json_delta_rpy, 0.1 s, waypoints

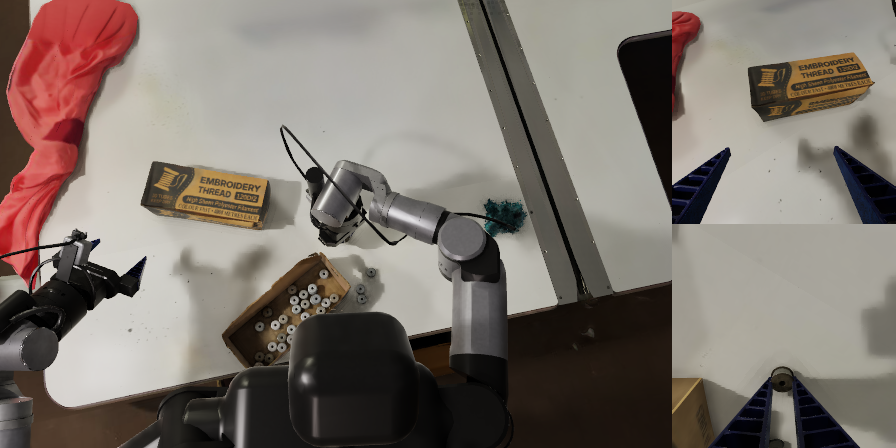R 404 -48 14, -1 -1 -100, 63 -77 0, 21. L 339 417 222, 74 -31 -60, -39 -92 -1, 103. Camera 71 -1 1221, 29 -2 -96, -5 -100 1

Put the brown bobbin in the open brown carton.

{"right": {"position": {"x": 0.4, "y": -0.3, "z": 22.3}, "rotation": {"roll": -0.2, "pitch": 0.0, "yaw": 0.0}, "grip": 0.08}}
